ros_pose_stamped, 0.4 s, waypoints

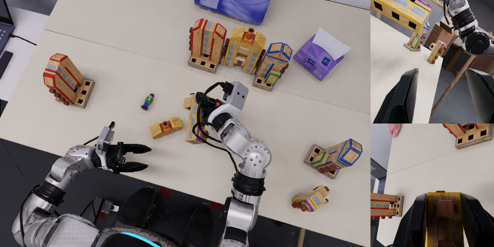R 403 52 181, 54 64 -54, 19 -72 -67, 31. L 206 122 147, 39 -91 14, -82 -28 50, 48. Camera 137 -22 857, 26 12 -96, 43 -90 0
right_pose: {position: {x: 0.4034, y: 0.0515, z: 0.1805}, orientation: {x: -0.878, y: 0.018, z: -0.299, w: 0.373}}
right_gripper: {position: 0.0314}
left_pose: {position: {x: 0.2060, y: 0.1217, z: 0.1470}, orientation: {x: 0.623, y: -0.207, z: 0.501, w: 0.565}}
left_gripper: {position: 0.0485}

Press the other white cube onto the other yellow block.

right_pose: {position: {x: 0.3959, y: 0.0438, z: 0.1574}, orientation: {x: -0.918, y: 0.104, z: -0.241, w: 0.296}}
right_gripper: {position: 0.0000}
left_pose: {position: {x: 0.2060, y: 0.1219, z: 0.1472}, orientation: {x: 0.624, y: -0.206, z: 0.498, w: 0.565}}
left_gripper: {position: 0.0495}
